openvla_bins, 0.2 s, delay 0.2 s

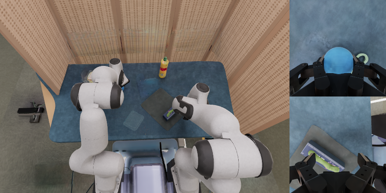R 275 109 1128, -7 48 88, -15 86 -48, 85. L -199 -69 1341, -2 49 87, -75 57 -34, 49. Camera 1176, 2 -48 -87

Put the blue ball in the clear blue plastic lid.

128 128 128 128 128 128 254 137 141 108 128 128 128 27
